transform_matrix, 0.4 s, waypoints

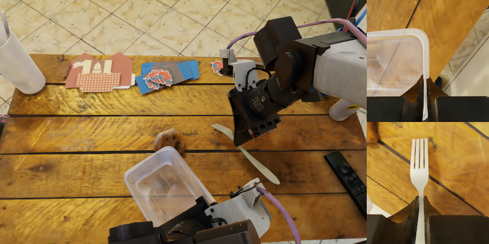R 263 -136 60, 2 40 -92, 41 -84 -36, 6. L 92 -25 73, 35 -36 -87, -86 -48 -15, 2. Camera 67 1 563, 43 -4 -90, -4 -100 3
right matrix: 0.910 0.415 0.022 0.263 0.372 -0.837 0.402 -0.136 0.186 -0.357 -0.915 0.060; gripper: 0.006
left matrix: 0.366 -0.862 0.351 0.092 -0.798 -0.485 -0.358 -0.025 0.479 -0.149 -0.865 0.073; gripper: 0.002

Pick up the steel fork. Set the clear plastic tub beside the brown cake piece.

right matrix: 0.971 0.233 -0.049 0.277 0.230 -0.862 0.453 -0.122 0.063 -0.451 -0.890 0.074; gripper: 0.000
left matrix: 0.265 -0.913 0.311 0.093 -0.825 -0.382 -0.416 -0.069 0.499 -0.146 -0.854 0.060; gripper: 0.000
